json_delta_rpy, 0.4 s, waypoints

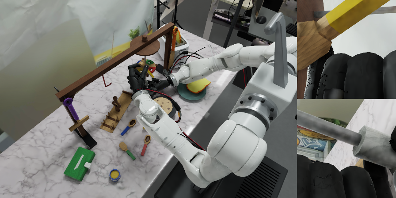R 577 -103 50, 87 11 -48, 5 -99 -13, 20, tips 22 -138 206, 32 -152 190, 12 -122 113, 25 -126 115, 25 -115 98. L 509 -5 325, 9 -87 49, 90 -14 -41, 28, tips -14 147 191, -3 174 194, -8 130 109, -4 126 98, 9 126 85. Camera 41 551 1052, 36 -46 -81, -79 -61 0

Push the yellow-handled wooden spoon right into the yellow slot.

{"right": {"grip": 0.00, "index": {"index_x": -0.2, "index_y": -0.7, "index_z": 0.6}, "middle": {"middle_x": -0.1, "middle_y": 0.0, "middle_z": -0.1}, "ring": {"ring_x": -0.1, "ring_y": 0.0, "ring_z": -0.1}}, "left": {"position": {"x": 74.3, "y": -20.9, "z": -32.1}, "rotation": {"roll": -8.4, "pitch": 1.6, "yaw": 3.3}, "grip": 0.00, "thumb": {"thumb_x": -0.2, "thumb_y": 0.0, "thumb_z": 0.0}, "index": {"index_x": 0.0, "index_y": 0.1, "index_z": 0.0}}}
